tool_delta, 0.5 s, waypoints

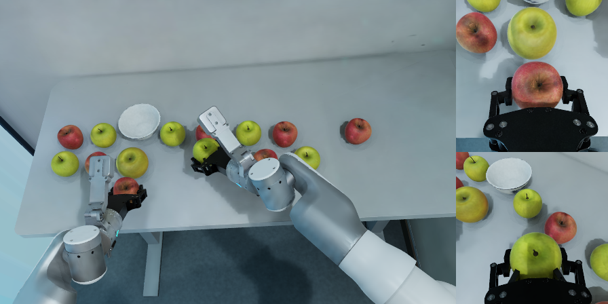R -112 781 469, -54 56 63, 76 0 66, 63. L -303 808 391, -3 64 77, 100 0 4, 57. Camera 874, -7 85 51, 100 8 0

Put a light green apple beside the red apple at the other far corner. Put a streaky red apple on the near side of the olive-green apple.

R456492544501499498464 L475488521501500500465
